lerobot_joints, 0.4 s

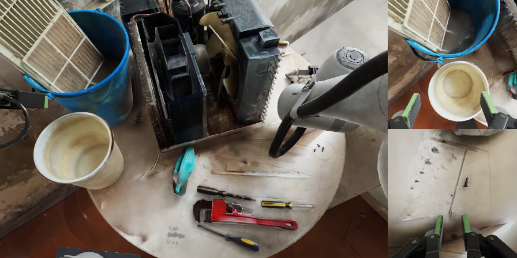R joints 7 20 -5 -136 7 161 -7, 522 -297 26, 8 1 -100, 7 -100 0, 32. L joints 6 -62 6 -161 2 125 12, 343 363 378, 45 1 -89, -1 -100 -1, 90. Camera 99 -25 837, 41 8 -91, 9 -99 -5
{"right_j1.pos": 6.6, "right_j2.pos": 20.0, "right_j3.pos": -5.1, "right_j4.pos": -136.5, "right_j5.pos": 7.3, "right_j6.pos": 160.7, "right_j7.pos": -6.8, "right_grip.pos": 36, "left_j1.pos": 5.9, "left_j2.pos": -62.3, "left_j3.pos": 6.0, "left_j4.pos": -160.9, "left_j5.pos": 1.5, "left_j6.pos": 125.4, "left_j7.pos": 11.7, "left_grip.pos": 99}

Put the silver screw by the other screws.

{"right_j1.pos": 7.0, "right_j2.pos": 22.6, "right_j3.pos": -5.4, "right_j4.pos": -134.4, "right_j5.pos": 6.8, "right_j6.pos": 160.6, "right_j7.pos": -6.0, "right_grip.pos": 35, "left_j1.pos": 5.9, "left_j2.pos": -62.3, "left_j3.pos": 6.0, "left_j4.pos": -160.9, "left_j5.pos": 1.5, "left_j6.pos": 125.4, "left_j7.pos": 11.7, "left_grip.pos": 100}
